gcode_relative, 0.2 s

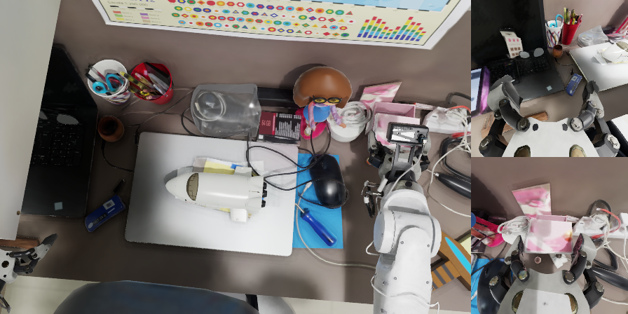R 507 -375 98, 90 -7 -42, -4 -100 7, 102. L 255 351 150, 94 -23 -26, -25 -97 -2, 120. Camera 203 -59 1029, 23 2 -97, 9 -100 0

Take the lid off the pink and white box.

T1 G91 G1 X-26.7 Y1.4 Z1.5 A0.0 B0.0 C0.0 S97.4
